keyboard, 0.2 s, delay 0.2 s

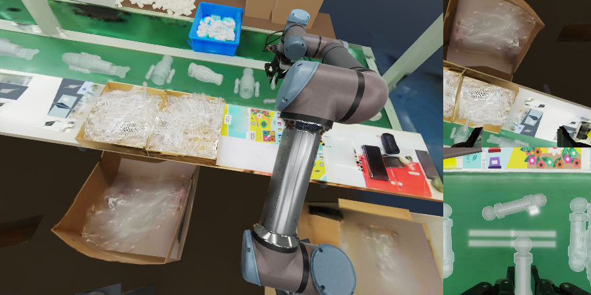R 328 703 811, 0 100 1, -99 0 12, 22. L -423 326 217, -9 87 48, -98 1 -21, 87. Camera 757, 8 86 50, 100 -9 0

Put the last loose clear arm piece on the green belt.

R> x22
